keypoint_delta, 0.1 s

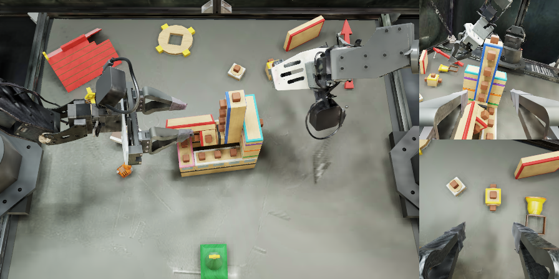R 167 712 454, -17 86 47, 95 1 31, 53. L -45 640 305, 97 18 16, 20 -20 -96, 52. Camera 839, 0 92 38, 100 0 0

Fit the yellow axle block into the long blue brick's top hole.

R501516512498501501508500501 L507505505498513494502500497
